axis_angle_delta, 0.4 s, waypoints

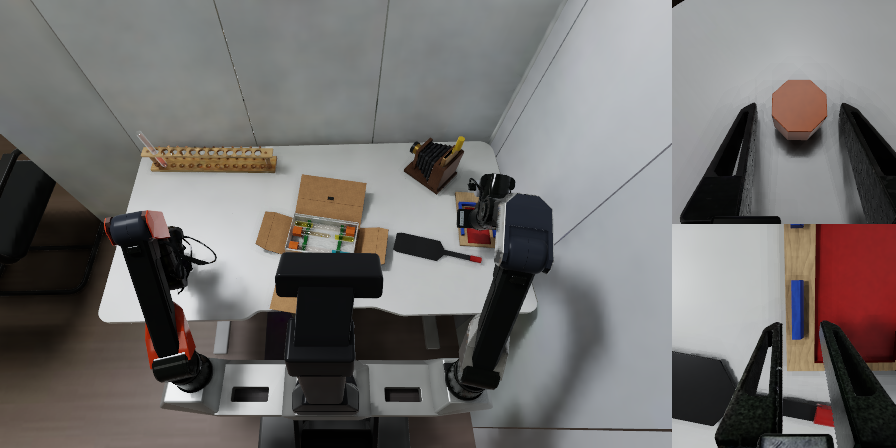R 397 -387 71, 43 -2 -91, -5 -100 0, 20. L 321 503 16, 50 67 -54, 80 -60 -1, 47. Camera -114 -35 986, 48 2 -88, 2 -100 -1

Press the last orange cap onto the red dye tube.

right position: 0.0 0.0 0.0; gripper: 2.0
left position: 0.2 0.5 -0.3; rotation: -0.38 -0.23 -0.90 0.9; gripper: 4.8
